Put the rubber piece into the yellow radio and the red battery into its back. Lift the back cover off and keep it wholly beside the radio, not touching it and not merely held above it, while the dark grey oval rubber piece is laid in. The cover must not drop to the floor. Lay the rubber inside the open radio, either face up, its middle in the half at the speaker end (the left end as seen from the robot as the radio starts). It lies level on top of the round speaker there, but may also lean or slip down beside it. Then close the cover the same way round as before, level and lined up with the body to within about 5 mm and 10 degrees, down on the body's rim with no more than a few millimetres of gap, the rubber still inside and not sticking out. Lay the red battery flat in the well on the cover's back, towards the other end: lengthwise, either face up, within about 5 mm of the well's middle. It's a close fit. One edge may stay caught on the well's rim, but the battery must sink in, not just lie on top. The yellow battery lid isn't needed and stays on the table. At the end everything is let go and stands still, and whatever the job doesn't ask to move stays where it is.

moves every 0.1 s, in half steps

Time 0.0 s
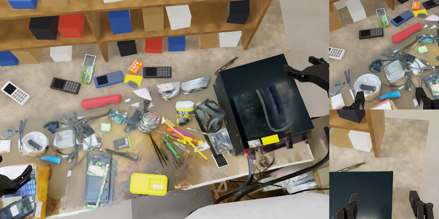C572 R597684347468560573593504537072e607671224 L412681275519558580596505474072e452654164

R494500502e500500502
R478498505500496500500e500500504
R451496509502490500500e501500510
R427494511504484500500e503500514
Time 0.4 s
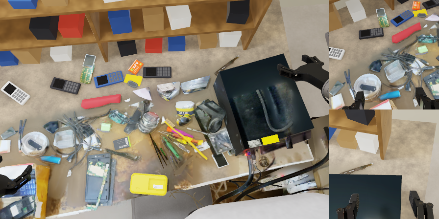C572 R590684348465560572591504541072e607671225 L412681275519558580596505474072e452654164

R403494510504480500500e503500518
R385494507504476500500e504498524
R368494502504472500500e504498528
R354496491504470500500e504498530
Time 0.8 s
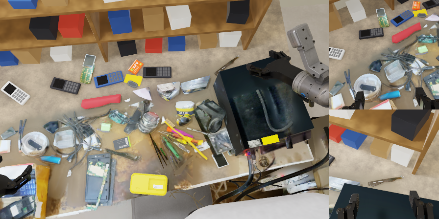C572 R570683349455558568584503554072e608671229 L412681275519558580596505474072e452654164

R345500478504468498500e504496532
R340504464504464498500e506496534
R339508450502464498500e506494536
R344516434500464496500e506492538
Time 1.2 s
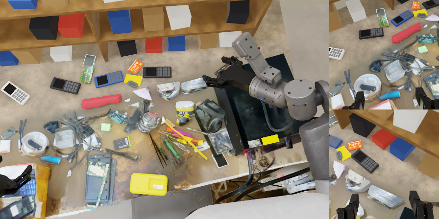C572 R537684342440557556569501572072e609670235 L412681275519558580596505474072e452654164

R349522416500462494500e506492536
R362530405501464492500e506490536
R375538392499464492500e508490535
R391544383499464490500e508488535
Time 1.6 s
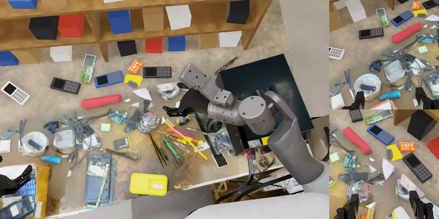C572 R506691320430561537545499589072e610668243 L412681275519558580596505474072e452654164

R409550378497466490500e508488533
R428556375497468490500e508488531
R448560378497470488500e508488529
R465560382497474486500e506488528
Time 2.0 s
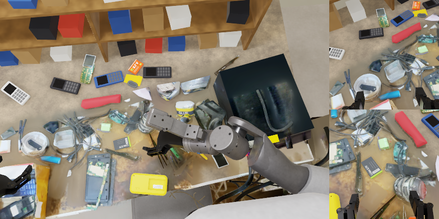C572 R492703295429567519525499597072e612666249 L412681275519558580596505474072e452654164

R479558390497476486500e506488526
R490556397497478488500e507488522
R502552412497482488500e507490518
R509546424497484488500e505490516
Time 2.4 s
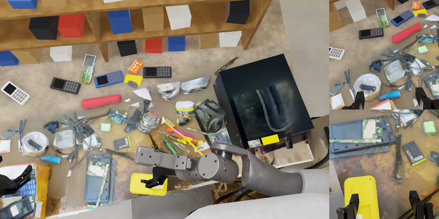C572 R490713276432573509512500599072e613664253 L412681275519558580596505474072e452654164

R510536440499488492500e503492514
R509528460498492494500e503494510
R507516476498494496500e502496506
R504506494e500498502
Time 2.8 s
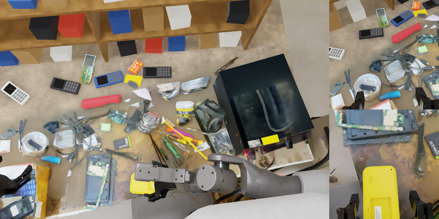C572 R491718267435576503505501600072e613663255 L412681275519558580596505474072e452654164

hold
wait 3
L502502504e500502502
L505510518502498496500e497508510
L512522539505498490500e497518522
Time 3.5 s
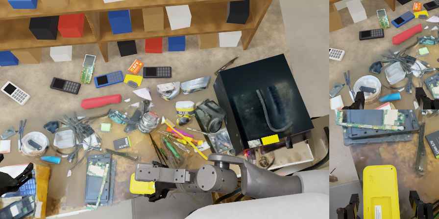C572 R491718267435576503505501600072e614663255 L412682276519557580597504474072e452655165

L522532558505498484500e492528534
L533540576507498482500e491534544
L546546591507498480500e491536552
L560552602503500480500e488538561
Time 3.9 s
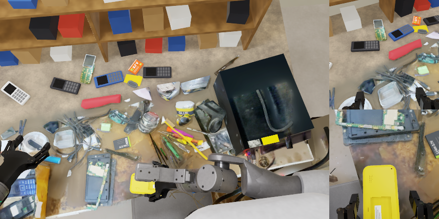C572 R491718267435576503505501600072e614663255 L419691293524551583597492477072e450662175

L573554611501504480500e485540571
L585554618499506482500e485538579
L599556618497508486500e485534585
L609552617495510492500e484528587
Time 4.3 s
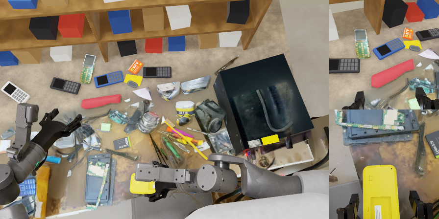C572 R491718267435576503505501600072e614663255 L436703317532549581595481474072e447669191

L613550609492512496500e484522591
L614548599490514501500e484516591
L609546587490514507500e484508589
L597540576489514513500e487502585
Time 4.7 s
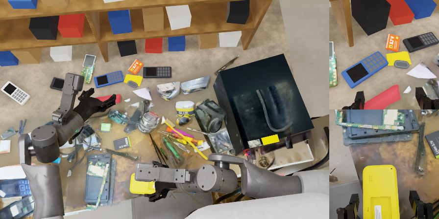C572 R491718267435576503505501600072e614663255 L455713334536555575593481469072e445672206

L584540563489514517500e487498581
L567534552493514520500e487492573
L552532541493512522500e488490563
L536528534495508522500e490488556
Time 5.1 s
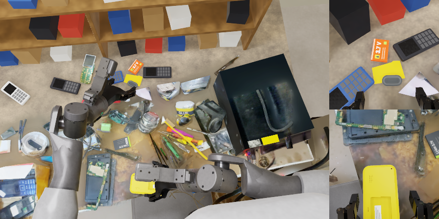C572 R491718267435576503505501600072e614663255 L470721346533565568592493461072e442670222

L524520528497506518500e491490544
L513514517497506514500e494490532
L505508510498504508500e497494520
L500504506e498498508
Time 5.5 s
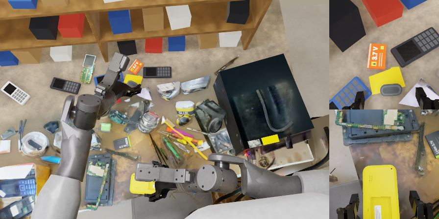C572 R491718267435576503505501600072e614663255 L473723349530569566591499458072e441669228

hold
hold
hold
hold
R498506498 L502506500500500502471
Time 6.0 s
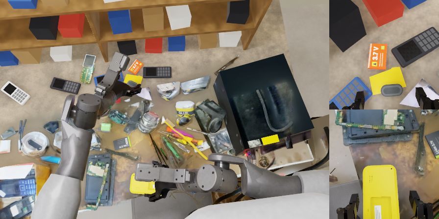C572 R491719267435576503505501600072e614663255 L473724349530569566591500459067e441669229

R498512496 L504510502500498500471
R496516494 L508512504500500500482
R495514492 L508512502
R497512492 L508510502
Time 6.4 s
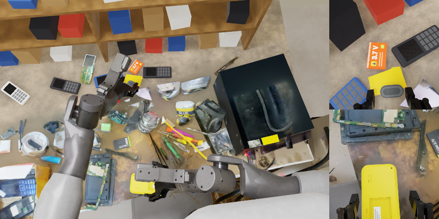C572 R491721267435576503505500600072e613663254 L474726350529570566591500459044e442669229

R497510492 L508508502
R497510492 L506506504
R497508492 L506506504
R497508492 L506506502
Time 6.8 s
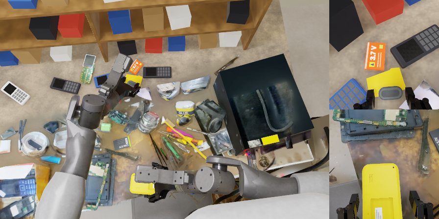C572 R491723266435576503505500600072e613664254 L475728350529570565591500459044e443669230

R496508494 L504506502
R496508496 L504508504
R496508496 L504508504
R496508494 L504506504
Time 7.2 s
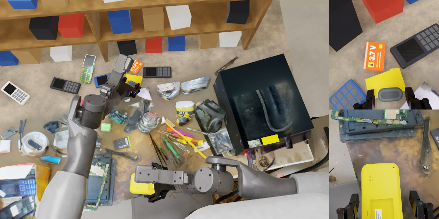C572 R491725267435576503505500600072e612664254 L475729351529570565591500459044e444669230

R496508494 L504506504
R496508494 L504506504
R496506494 L504508502
R496506494 L504508504
